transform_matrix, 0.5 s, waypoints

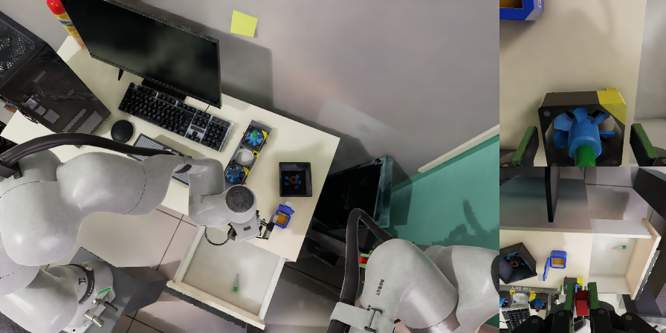R 433 -376 326, -5 26 -97, -98 -18 0, 12. L 411 -31 27, -2 1 -100, -100 -8 2, 85. Camera 294 -122 1147, 26 13 -96, 47 -88 1
right matrix: 0.171 -0.984 -0.048 0.433 -0.950 -0.178 0.258 -0.376 -0.262 0.001 -0.965 0.326; gripper: 0.012
left matrix: 0.082 -0.996 -0.017 0.411 -0.997 -0.083 0.009 -0.031 -0.010 0.016 -1.000 0.027; gripper: 0.085

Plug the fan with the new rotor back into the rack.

right matrix: 0.171 -0.984 -0.048 0.433 -0.950 -0.177 0.258 -0.376 -0.262 0.001 -0.965 0.326; gripper: 0.000
left matrix: 0.082 -0.997 -0.002 0.413 -0.997 -0.082 0.001 -0.032 -0.001 0.002 -1.000 0.028
